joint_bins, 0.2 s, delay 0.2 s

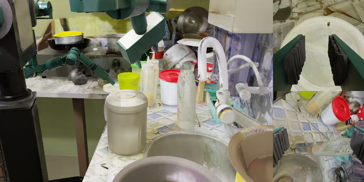R joints 1 28 3 -106 99 43 -57, 459 -221 328, 32 70 -65, 81 16 57, 73. L joints 88 93 -69 -110 34 80 -44, 408 390 44, 70 15 -70, 20 -98 0, 26. Camera 233 -1014 503, 22 91 -35, 97 -23 0

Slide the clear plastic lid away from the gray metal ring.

128 128 128 128 128 128 128 230 134 131 132 125 135 128 126 79
